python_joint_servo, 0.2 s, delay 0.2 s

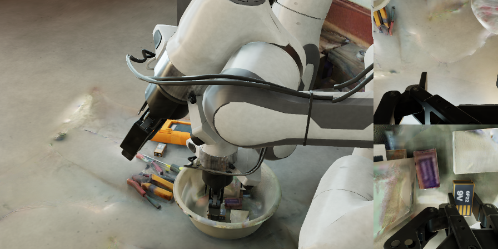R joints 31 15 12 -146 -13 161 34, 313 66 20, 0 0 -100, -35 94 0, 26. L joints 2 -64 9 -160 2 125 5, 346 319 402, 49 -1 -87, -2 100 -3, 87. Camera -38 843 896, 40 -71 -58, -87 -49 0
right.servo_j([0.547, 0.270, 0.214, -2.547, -0.219, 2.807, 0.587])
right.gripper.move(0.026)
left.servo_j([0.042, -1.111, 0.152, -2.787, 0.042, 2.185, 0.087])
left.gripper.move(0.087)

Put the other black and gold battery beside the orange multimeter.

right.servo_j([0.485, 0.013, 0.298, -2.561, -0.034, 2.576, 0.304])
right.gripper.move(0.000)
left.gripper.move(0.088)
